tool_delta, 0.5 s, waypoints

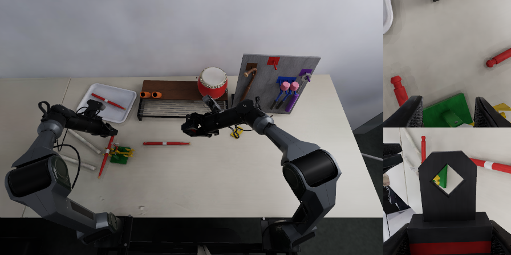R -20 670 332, -84 55 -2, 55 84 2, 56. L -343 729 361, 40 89 21, 85 -27 -45, 38. Camera 850, -2 89 45, 100 2 0

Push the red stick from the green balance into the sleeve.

R513465516516503503458 L459461495504499459501
